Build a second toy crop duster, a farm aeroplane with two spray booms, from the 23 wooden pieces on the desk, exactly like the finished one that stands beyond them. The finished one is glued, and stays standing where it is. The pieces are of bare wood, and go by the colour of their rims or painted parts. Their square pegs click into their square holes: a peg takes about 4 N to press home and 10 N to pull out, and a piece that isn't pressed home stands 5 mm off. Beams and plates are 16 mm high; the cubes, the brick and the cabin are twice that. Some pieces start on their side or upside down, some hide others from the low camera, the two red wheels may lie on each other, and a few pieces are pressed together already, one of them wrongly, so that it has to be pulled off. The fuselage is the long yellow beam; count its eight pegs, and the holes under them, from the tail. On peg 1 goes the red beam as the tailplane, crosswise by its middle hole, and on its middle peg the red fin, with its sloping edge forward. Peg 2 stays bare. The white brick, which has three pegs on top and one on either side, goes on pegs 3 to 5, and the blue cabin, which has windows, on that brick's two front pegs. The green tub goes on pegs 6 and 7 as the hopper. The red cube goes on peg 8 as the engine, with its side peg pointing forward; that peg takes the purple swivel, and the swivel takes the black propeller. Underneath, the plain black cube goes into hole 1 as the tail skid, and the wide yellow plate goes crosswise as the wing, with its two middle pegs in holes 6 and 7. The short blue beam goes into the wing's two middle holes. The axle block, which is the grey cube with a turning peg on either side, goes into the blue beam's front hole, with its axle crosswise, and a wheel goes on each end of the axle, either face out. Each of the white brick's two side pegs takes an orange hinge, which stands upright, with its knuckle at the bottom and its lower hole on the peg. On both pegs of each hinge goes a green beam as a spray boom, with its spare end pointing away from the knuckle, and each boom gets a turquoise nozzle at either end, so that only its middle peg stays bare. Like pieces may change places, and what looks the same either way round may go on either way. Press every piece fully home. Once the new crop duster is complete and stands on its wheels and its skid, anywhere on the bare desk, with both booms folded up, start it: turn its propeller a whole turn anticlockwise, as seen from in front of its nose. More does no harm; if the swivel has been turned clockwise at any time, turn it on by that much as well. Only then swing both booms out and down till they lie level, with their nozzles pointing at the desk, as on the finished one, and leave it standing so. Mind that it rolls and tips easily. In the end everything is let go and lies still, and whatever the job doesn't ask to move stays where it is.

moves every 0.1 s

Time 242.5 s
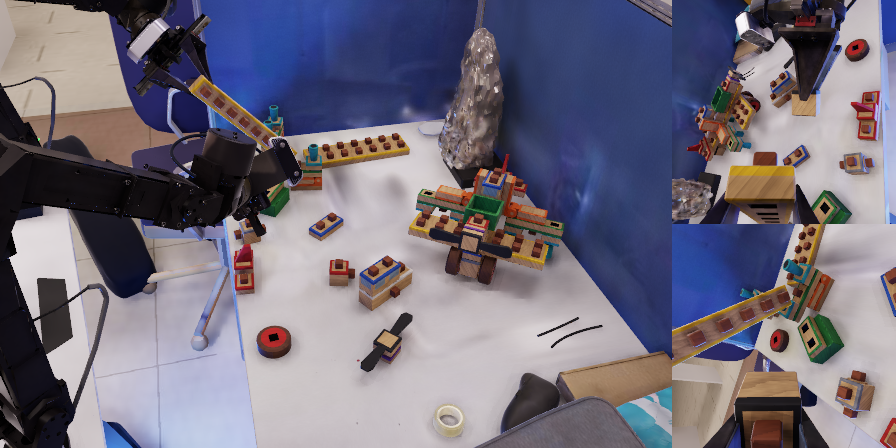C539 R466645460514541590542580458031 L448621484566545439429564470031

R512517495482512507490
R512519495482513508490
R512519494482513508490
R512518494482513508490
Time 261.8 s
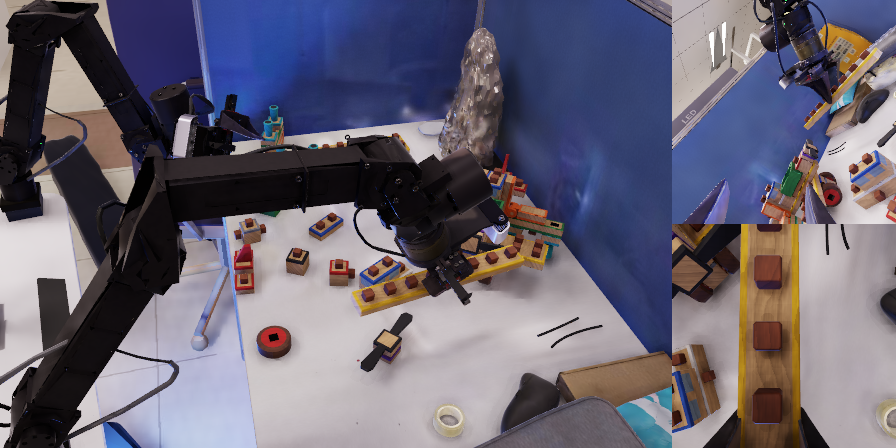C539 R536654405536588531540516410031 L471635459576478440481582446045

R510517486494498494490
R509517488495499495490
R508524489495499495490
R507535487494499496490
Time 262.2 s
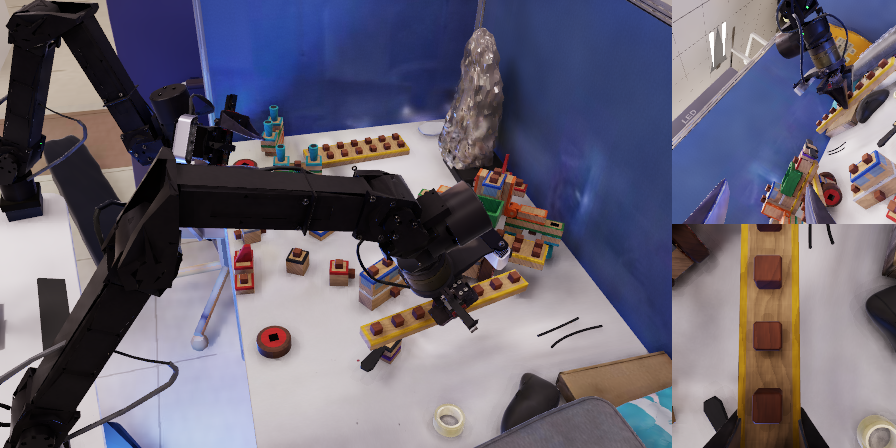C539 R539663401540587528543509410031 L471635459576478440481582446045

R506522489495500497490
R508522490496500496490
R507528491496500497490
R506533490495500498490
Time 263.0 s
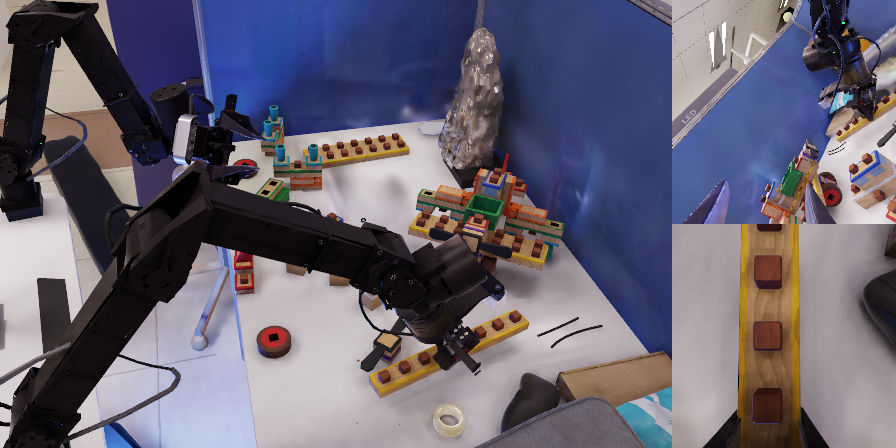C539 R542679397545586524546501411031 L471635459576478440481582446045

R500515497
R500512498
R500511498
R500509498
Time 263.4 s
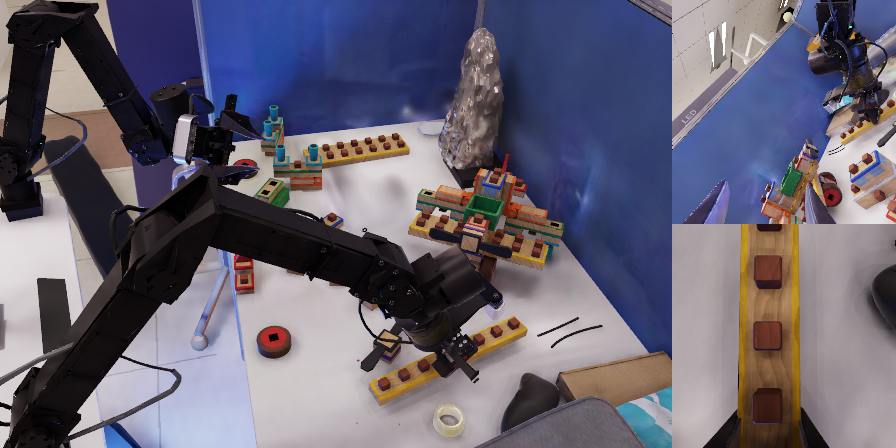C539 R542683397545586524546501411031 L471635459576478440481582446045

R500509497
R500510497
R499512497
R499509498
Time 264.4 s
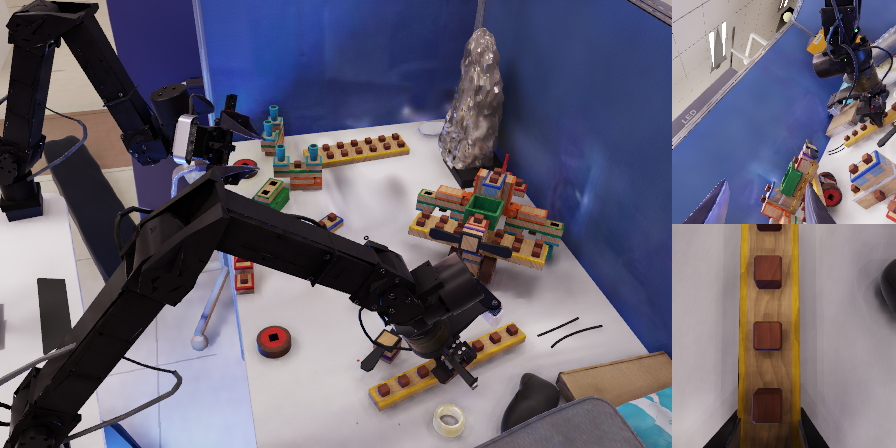C539 R542686397545586524546501411031 L471635459576478440481582446045

R499502498
hold
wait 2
R499502499
R499503499499501501490
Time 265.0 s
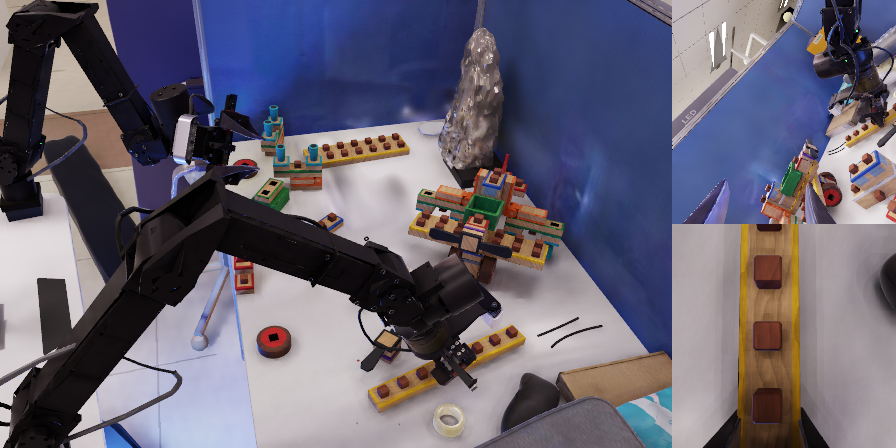C539 R541686396544587523546500411031 L471635459576478440481582446045

R500503500
R500502500
R501500501500500500515
R501500500500500500515
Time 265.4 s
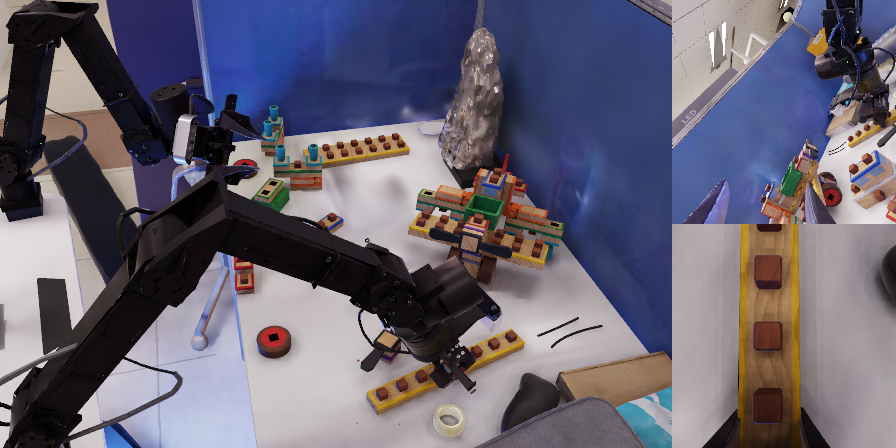C539 R541687396544587522545500411032 L471635459576478440481582446045

R501500500500500500514
hold
hold
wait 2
R496492499
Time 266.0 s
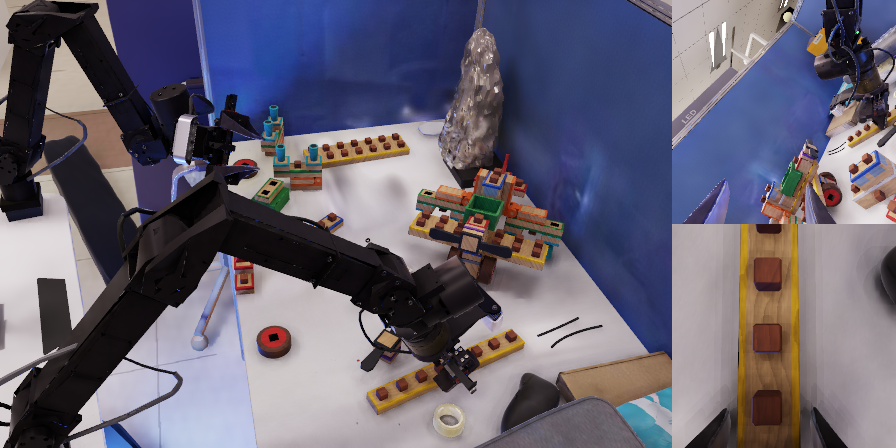C539 R541687396544587522545500411045 L471635459576478440481582446045

R493484497
R487468494
R483456492
R487469493
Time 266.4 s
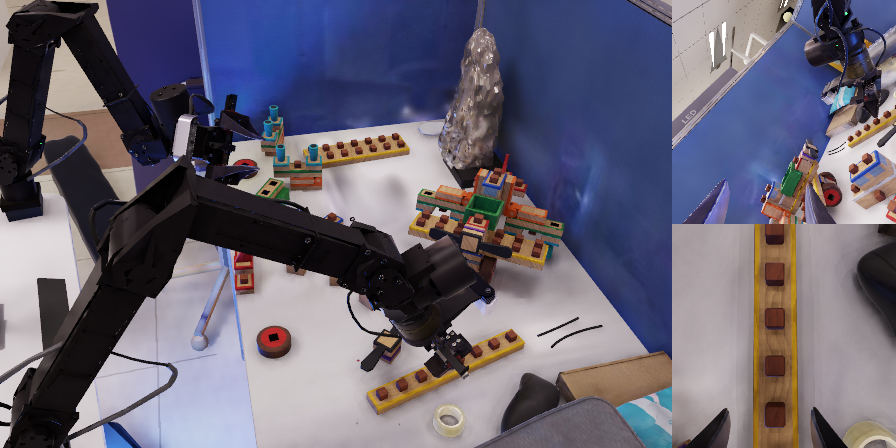C539 R537676394544587522545500410045 L471635459576478440481582446045

R494488496
R496502498
R497502499
hold
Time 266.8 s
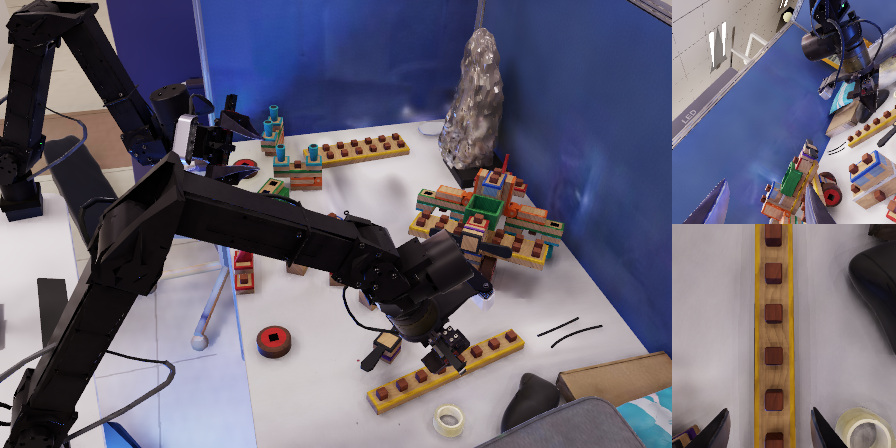C539 R536675394544587521545500410045 L471635459576478440481582446045

hold
hold
hold
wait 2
R486495502501498498507
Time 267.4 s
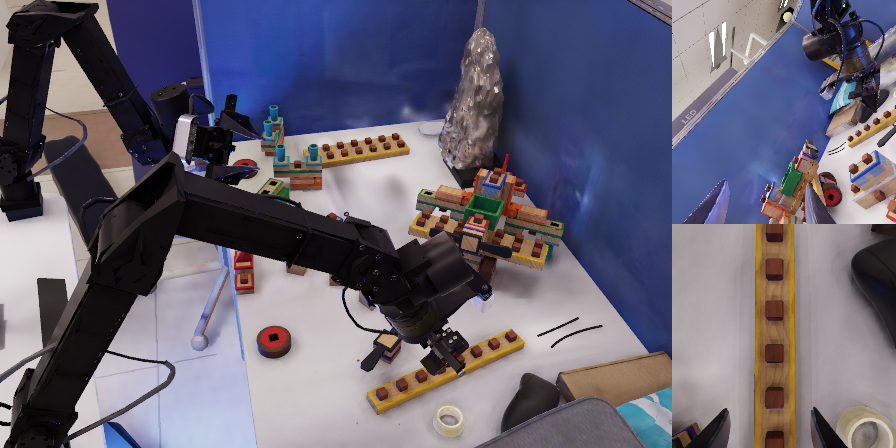C539 R535675393543587522545500411047 L471635459576478440481582446045

R472491503502496497507
R466486505502495496500
R481489506502496496500
R479494506502496497505
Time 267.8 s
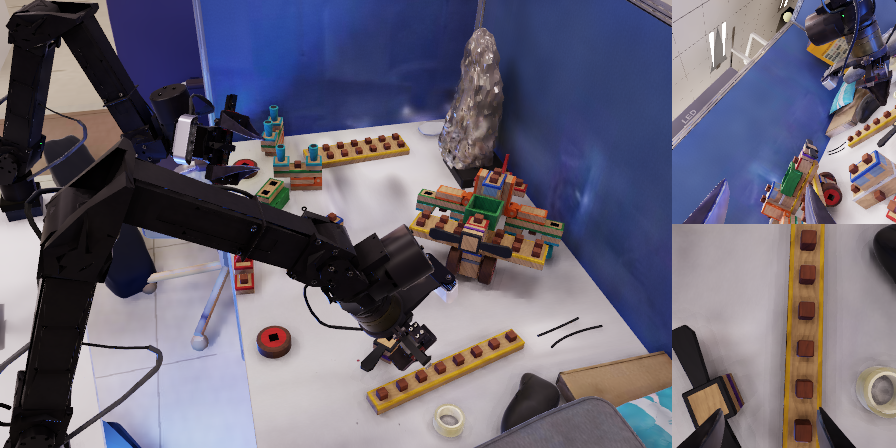C539 R524672394545586526549500413053 L471635459576478440481582446045

R471497506503495496505
R464495507503494496500
R480494507502496496500
R480496506502496496500
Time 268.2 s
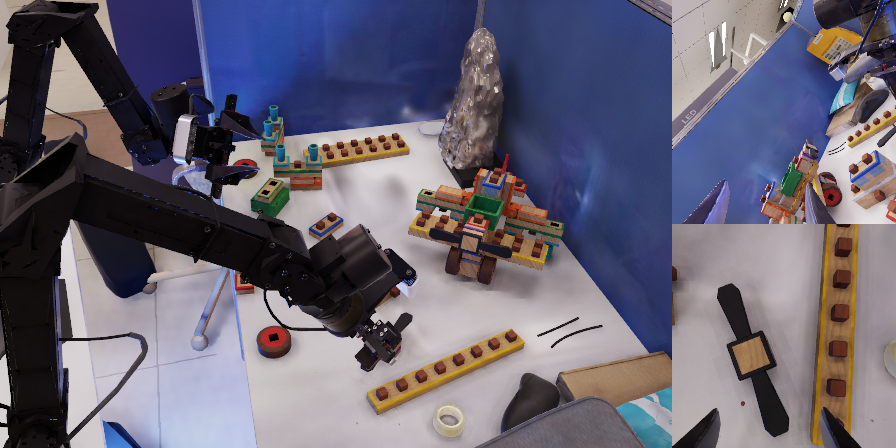C539 R513671396546583531554501416056 L471635459576478440481582446045

R472499506503495496500
R464498507503494495500
R479497507503496496500
R479498506502496496507
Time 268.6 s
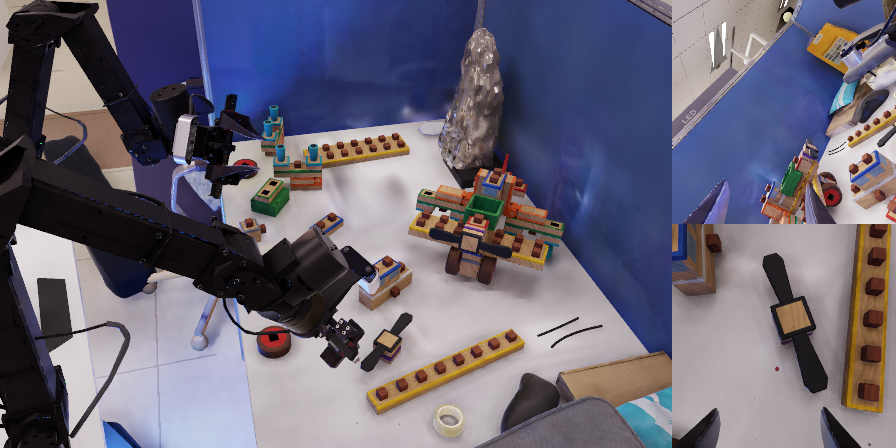C539 R501670398547581536559501419058 L471635459576478440481582446045

R472500506503496496507
R464501507503494496500
R479499505503496497500
R479500505503496497505
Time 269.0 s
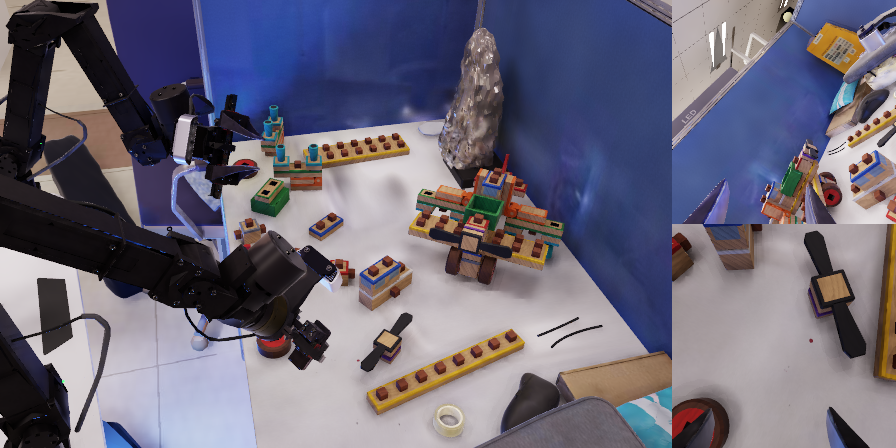C539 R490671399548578541563501423064 L471635459576478440481582446045

R472502506503496496505
R466504507503495496500
R479502505502497497500
R485504504502498497507
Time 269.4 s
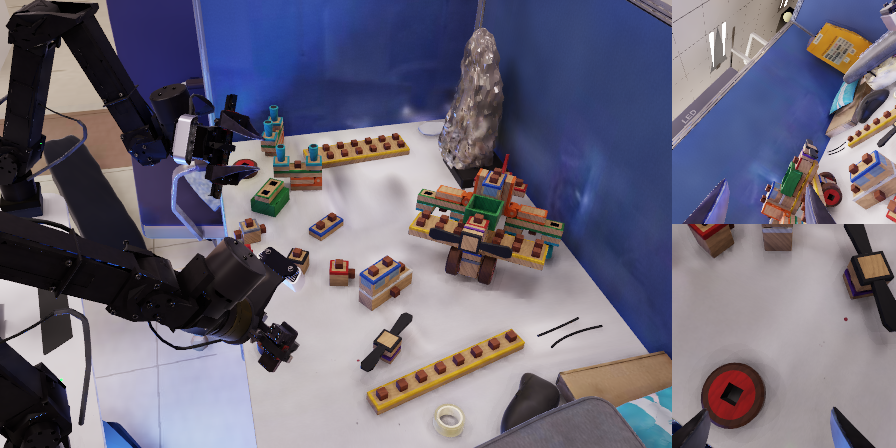C539 R479672401548575546568501427069 L471635459576478440481582446045

R486506503502498498507
R485507503
R489505503501499498500
R492504502
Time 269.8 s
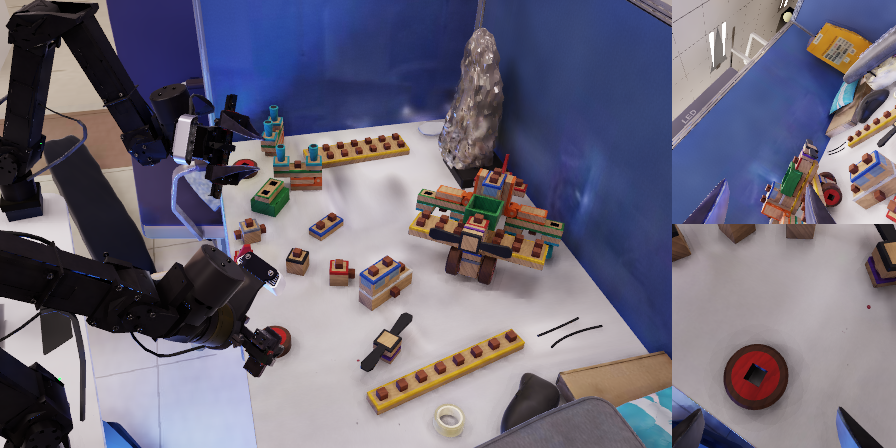C539 R474674402548573548570500429074 L471635459576478440481582446045

R494503501501500498500
R495502502
R495503502
R495503501501500499500
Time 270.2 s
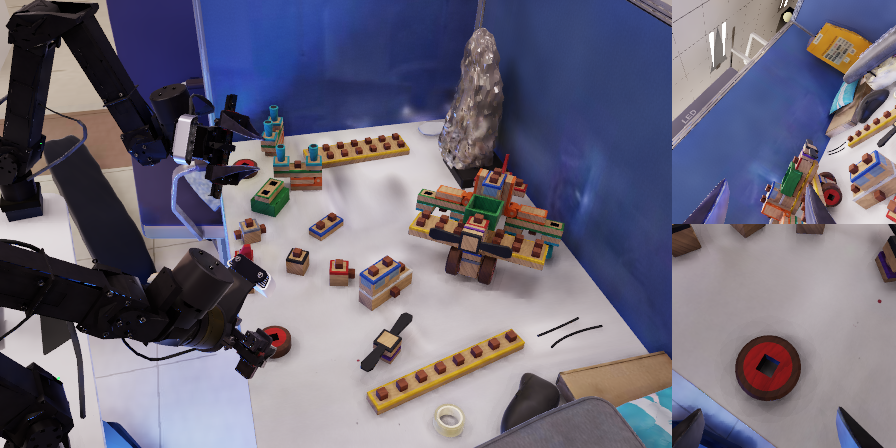C539 R471676402549572549571500430074 L471635459576478440481582446045

R495503501
R498501501
hold
R502500500
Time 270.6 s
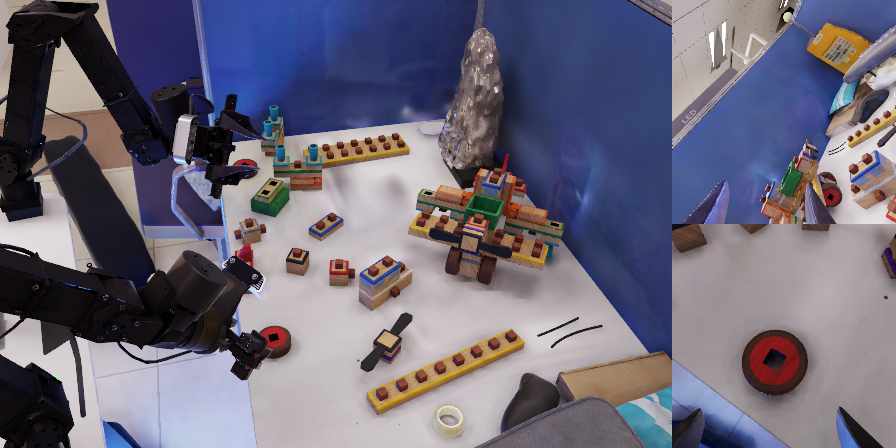C539 R469676402549572550572500430074 L471635459576478440481582446045

R502500500
hold
hold
hold
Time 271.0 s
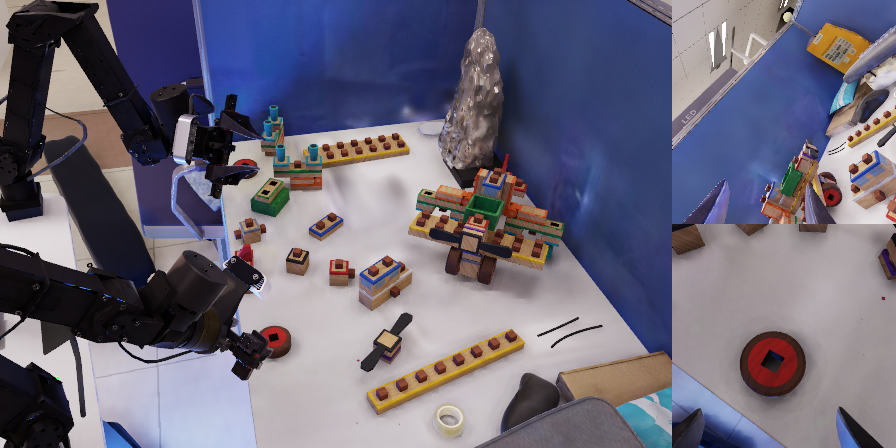C539 R470676402549571550571500430074 L471635459576478440481582446045

hold
hold
R505509506
R509515510
R510514510
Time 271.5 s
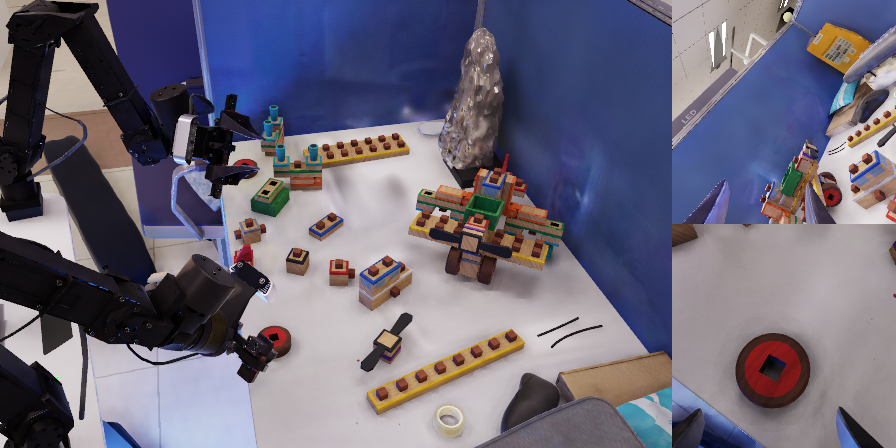C539 R471680404548573549571500430074 L471635459576478440481582446045

R509510509501499498500
R508508508
R507507507
R506505507
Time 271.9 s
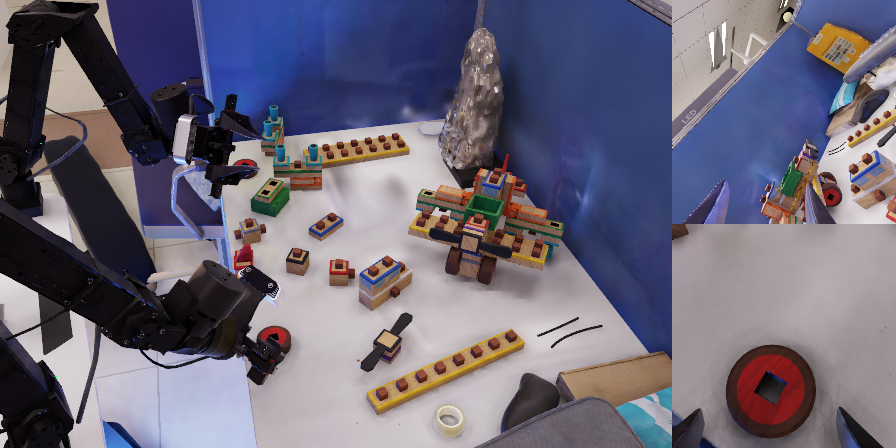C539 R474684406548572550572500430074 L471635459576478440481582446045

R506503506
R506503505
R504502503
R503502504
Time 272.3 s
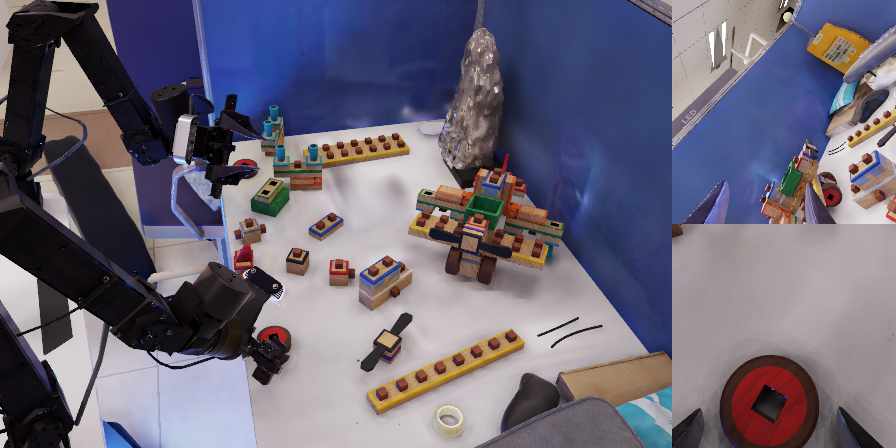C539 R475686408549572550572500430074 L471635459576478440481582446045

R504503504
R504502503
R503500502501500499493
R502499501501500499493
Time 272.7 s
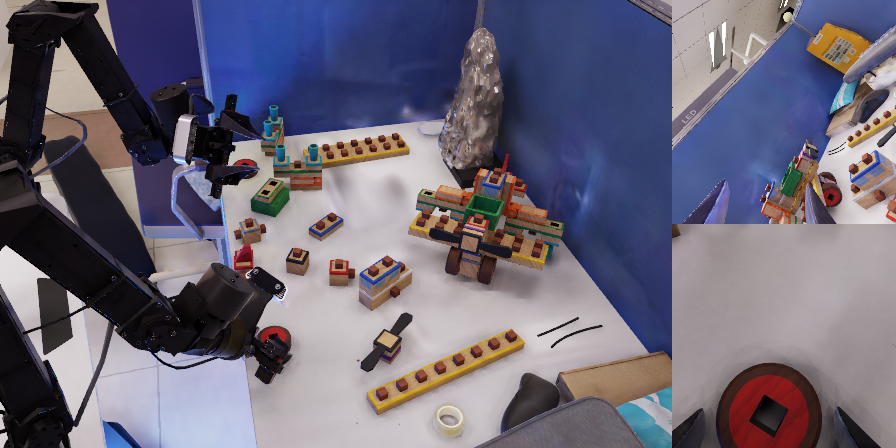C539 R476687409549571550572500430070 L471635459576478440481582446045

R501499501500500499495
hold
hold
hold
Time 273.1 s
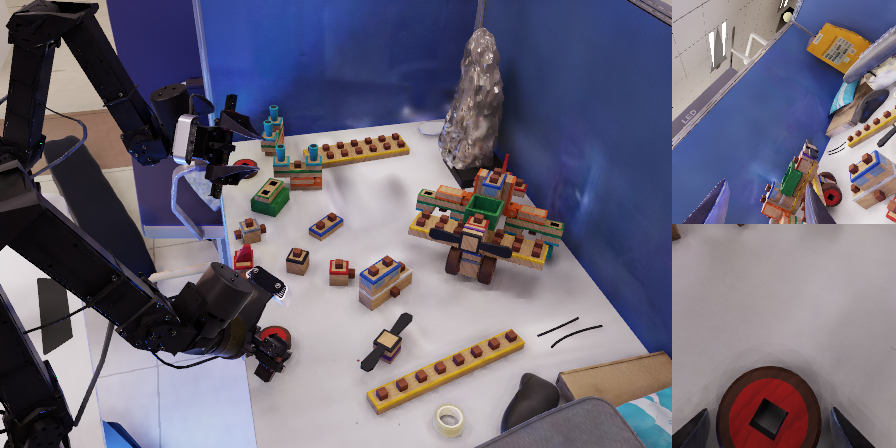C539 R476687409550571550572499430067 L471635459576478440481582446045

R500500500500500500460
R500500500500500500460
R500500500500500500460
R500500500500500500460
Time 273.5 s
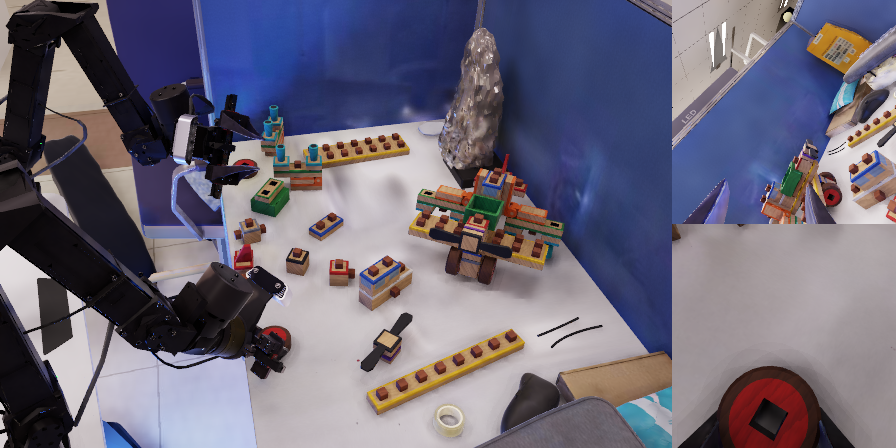C539 R476687409550571550572499430051 L471635459576478440481582446045

R500500500500500500460
R500500500500500500460
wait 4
R500485500 L493489508499498503500
R500469501 L485478515498496506500
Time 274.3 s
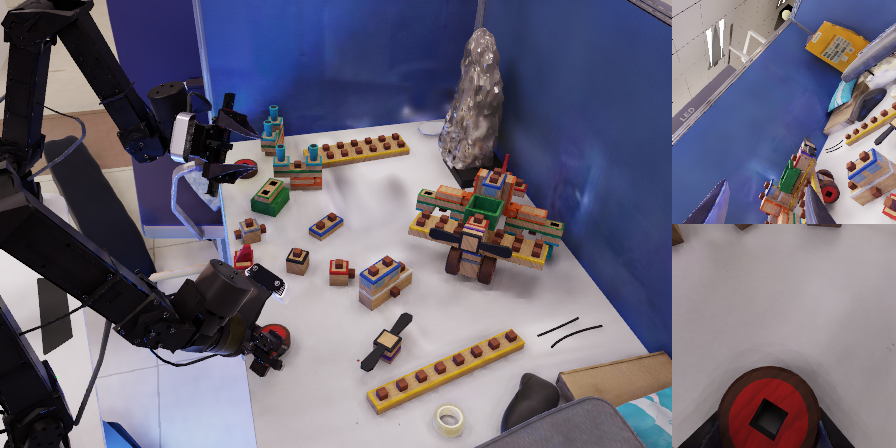C539 R476683409550571550572499430051 L469633461578479440480582446045

R507463515 L482470521497495508500
R511469528499498501490 L483473521497494510500
R514482533499498502490 L490488513498496508500
R514491533499498502490 L497499505499498505500
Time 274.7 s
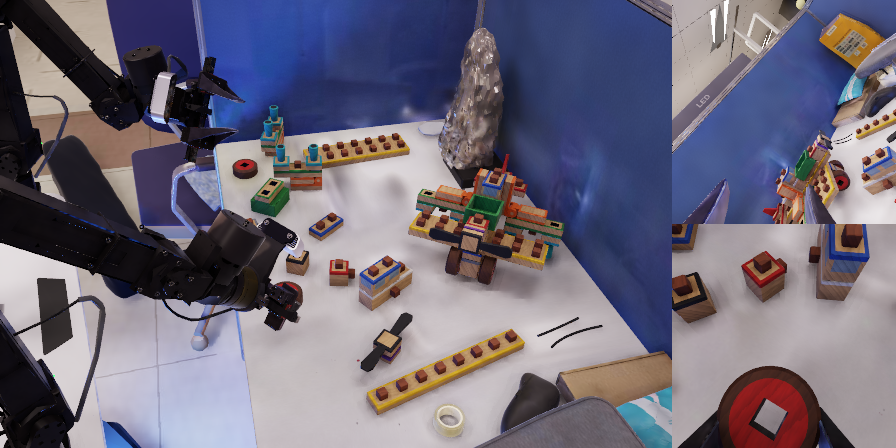C539 R481672420549570552574499432051 L464623467582483445478579442045

R514496533 L501506501499500504500
R510497523 L501502501
R511497523500499500490
R514498528500498500490
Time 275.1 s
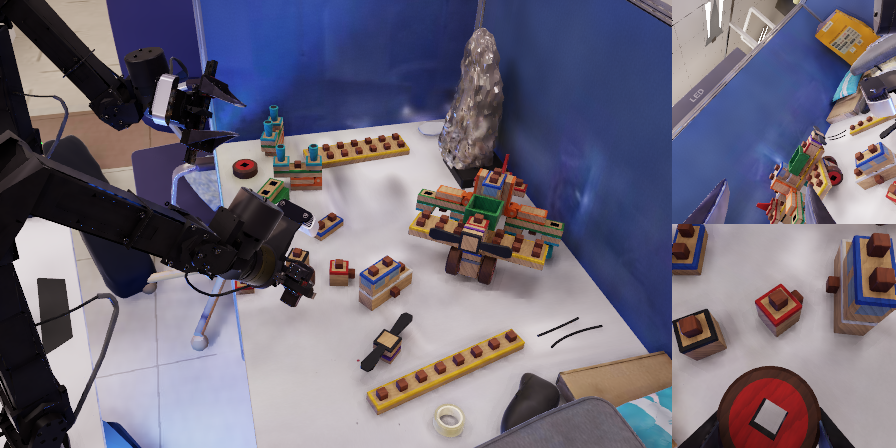C539 R486672430547571552575499434051 L464624467582485445476578442045

R516496535
R511497524
R511498524500499500490
R514499528499498500490
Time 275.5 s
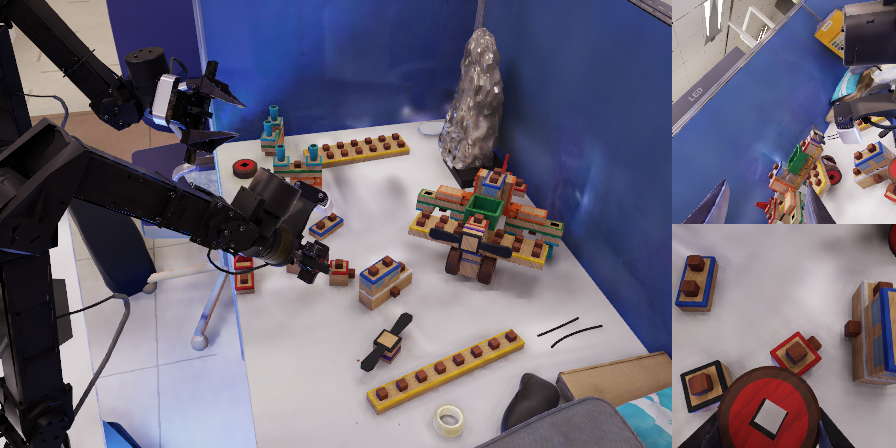C539 R491671441546571554576499435051 L464624467583485445476578442045

R516498535
R510498524500498500490
R510499523
R513499529500498500490
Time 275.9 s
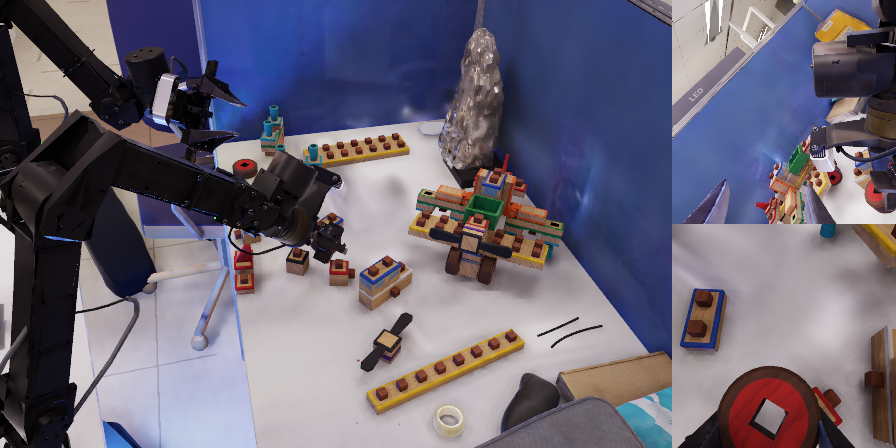C539 R497671451545571555578499437051 L464624467582485446476578442045

R515498535
R510499524
R511500523500498500490
R514500528
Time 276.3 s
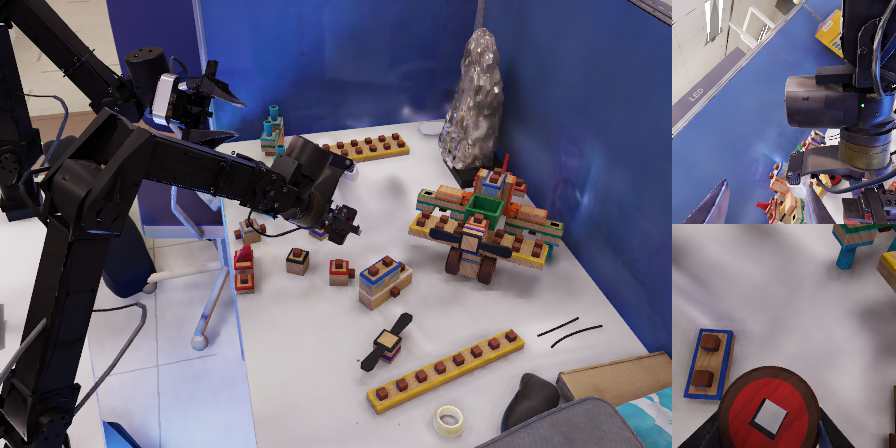C539 R501671461544571555579499439051 L464624467582485446476578442045

R515499535500497500490
R509499525
R509500523
R512501528499498501490
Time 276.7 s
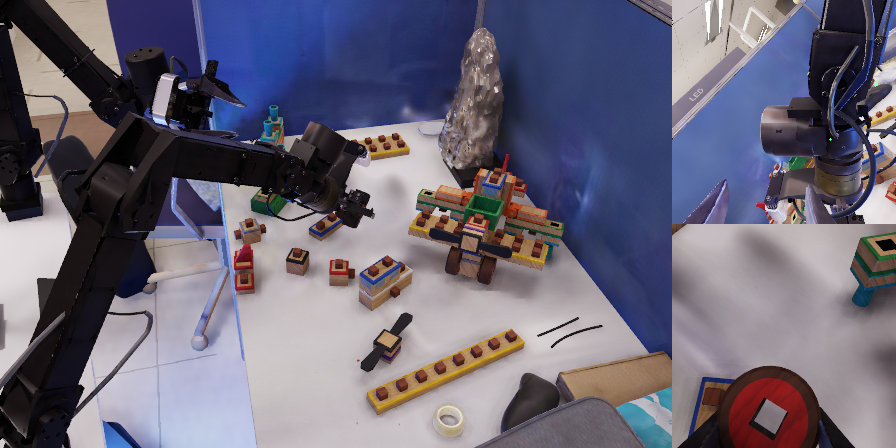C539 R506672471543571556580499440051 L464624467582485446476578442045

R514502535500497500490
R508502524
R508506522499498501490
R511507527500498501490
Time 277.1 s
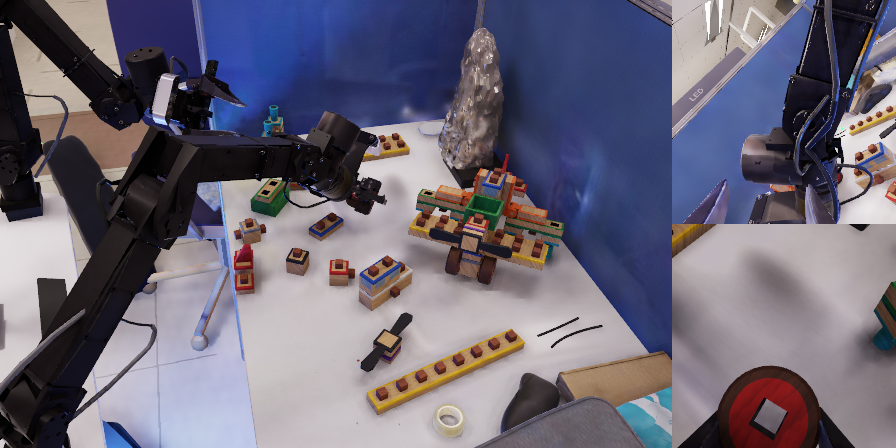C539 R513674484542570558582499442051 L464624467582485446476578442045

R511509529500497500490
R506509521
R502511511
R501512505
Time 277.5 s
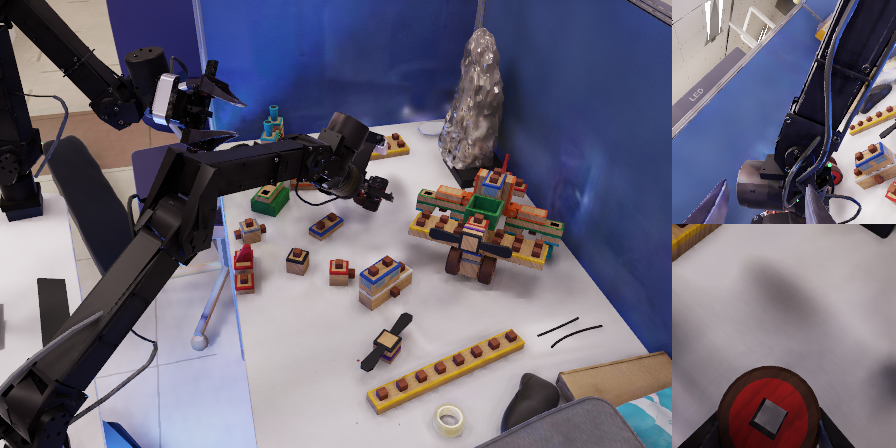C539 R515679490540571557582499443051 L464624467582485446476578442045

R501512504
R502508505
R502504505
R501501505
